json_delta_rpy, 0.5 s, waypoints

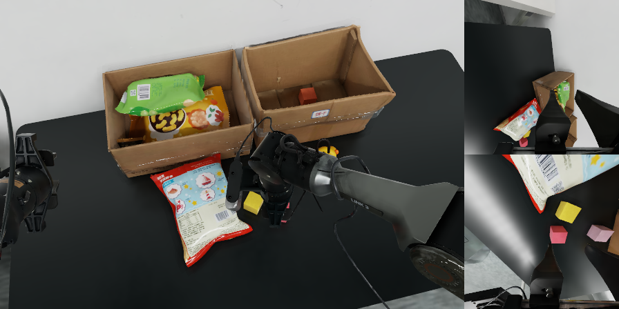R 323 -61 94, 3 -15 -99, 95 -29 7, 60. L 379 328 261, 66 2 -75, 75 -15 65, 39. Camera 90 75 800, 44 -8 -89, -17 -99 0

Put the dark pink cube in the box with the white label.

{"right": {"position": {"x": -3.8, "y": -9.5, "z": -62.9}, "rotation": {"roll": -4.9, "pitch": 5.4, "yaw": -0.9}, "grip": 0.61}, "left": {"position": {"x": -0.1, "y": 0.0, "z": -0.2}, "rotation": {"roll": 0.1, "pitch": 0.0, "yaw": 0.0}, "grip": 0.40}}
